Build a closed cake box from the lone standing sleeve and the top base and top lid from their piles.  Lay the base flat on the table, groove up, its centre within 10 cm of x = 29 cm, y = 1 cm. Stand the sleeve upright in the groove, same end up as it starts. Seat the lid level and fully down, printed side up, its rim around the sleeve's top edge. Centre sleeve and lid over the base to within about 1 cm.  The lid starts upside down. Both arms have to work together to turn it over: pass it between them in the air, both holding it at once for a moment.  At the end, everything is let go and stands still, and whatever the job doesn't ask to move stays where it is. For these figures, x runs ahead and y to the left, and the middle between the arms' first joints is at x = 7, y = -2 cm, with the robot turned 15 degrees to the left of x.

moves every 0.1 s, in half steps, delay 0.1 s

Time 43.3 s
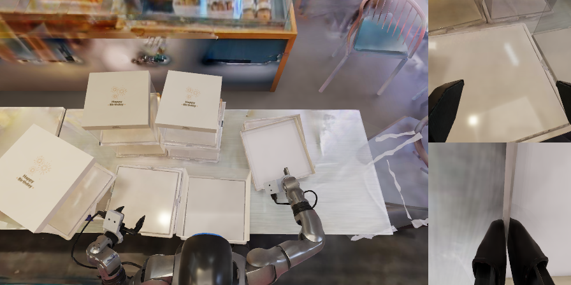C566 R576750314514596525473479594003e572691259 L428717282534557575593493463082e428715220

R506406515511502507498
R506406513511502507498
R504408512509500507498
R502432514509502505498
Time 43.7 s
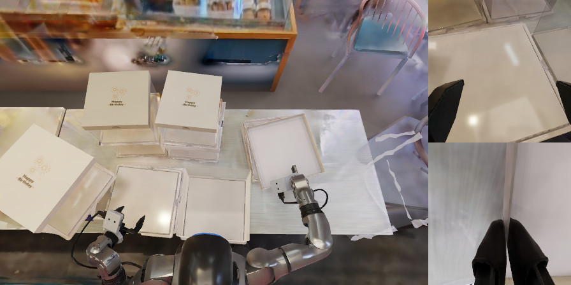C566 R578737313514596526473479594003e574685256 L428717282534557575593493463082e428715220

R494462517509500505498
R495478519509502505498
R495478521511502505498
R495478521511502505498
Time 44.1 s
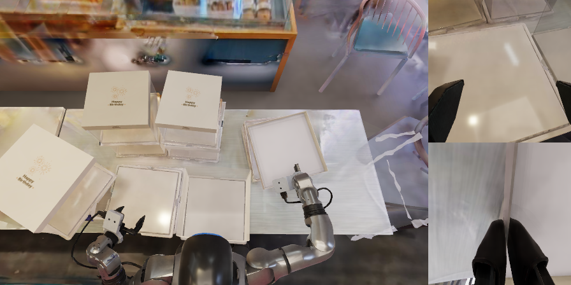C566 R578735313513596525472479594003e574683255 L428717282534557575593493463082e428715220

R495478521511502505498
R495478521511502505498
R495478521511502505498
R497478521511502505498
R497478521511502505498
R497478521511504505498
R499478522512504502498
R497478523512504502498
